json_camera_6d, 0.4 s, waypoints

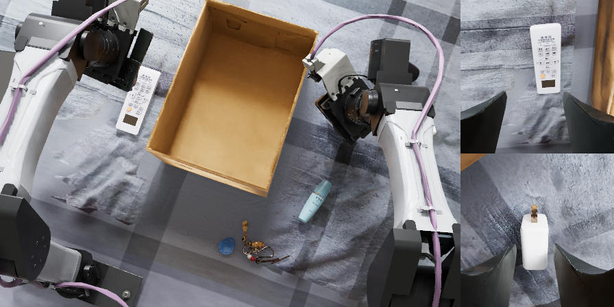R 215 -59 945, -25 -8 96, 72 -68 13, 40. L -195 -142 866, 16 -14 98, 91 40 -9, 62. Camera 965, 0 -18 -98
{"right": {"position": [0.215, -0.059, 0.945], "rotation": [-0.644, -0.730, -0.227, 0.722, -0.679, 0.134], "gripper": 0.040}, "left": {"position": [-0.195, -0.142, 0.866], "rotation": [0.382, -0.904, -0.190, 0.910, 0.404, -0.092], "gripper": 0.062}}

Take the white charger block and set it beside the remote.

{"right": {"position": [0.216, -0.059, 0.945], "rotation": [-0.642, -0.732, -0.227, 0.724, -0.677, 0.135], "gripper": 0.000}, "left": {"position": [-0.194, -0.142, 0.867], "rotation": [0.383, -0.907, -0.177, 0.911, 0.402, -0.091], "gripper": 0.063}}
